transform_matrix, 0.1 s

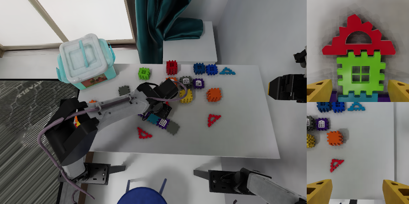R 272 -352 299, 43 2 -90, 1 -100 -2, 55. L 292 12 24, 21 -9 -97, -47 -88 -2, 60. Camera 54 -5 719, 36 6 -93, 6 -100 -4
right matrix: 0.902 0.007 0.431 0.272 -0.004 -1.000 0.024 -0.352 0.431 -0.023 -0.902 0.299; gripper: 0.055
left matrix: 0.858 -0.470 0.209 0.292 -0.460 -0.883 -0.094 0.012 0.229 -0.016 -0.973 0.024; gripper: 0.060

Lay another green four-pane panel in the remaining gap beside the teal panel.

right gripper: 0.056
left matrix: 0.857 -0.447 0.258 0.314 -0.426 -0.895 -0.135 0.012 0.291 0.006 -0.957 0.083
